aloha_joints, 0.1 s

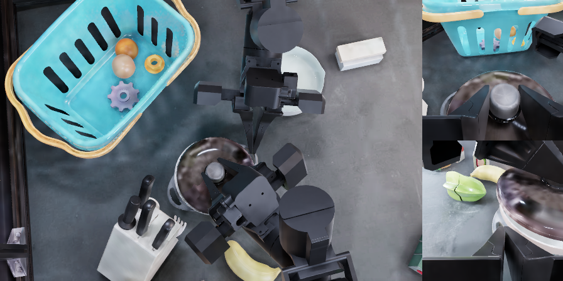R joints 19 85 14 43 12 5, 46 -116 60, 23 86 -45, 97 -25 1, 0. L joints -7 117 69 18 -25 -13, 111 -79 100, 48 -75 -45, -85 -53 -1, 24. Camera 142 27 764, -5 -22 -97, -98 18 1
[-0.117, 2.042, 1.206, 0.310, -0.436, -0.231, 0.28, 0.330, 1.482, 0.239, 0.759, 0.201, 0.093, 0.00]

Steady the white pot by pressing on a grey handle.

[-0.112, 2.053, 1.219, 0.307, -0.437, -0.233, 0.22, 0.330, 1.482, 0.239, 0.759, 0.201, 0.093, 0.00]
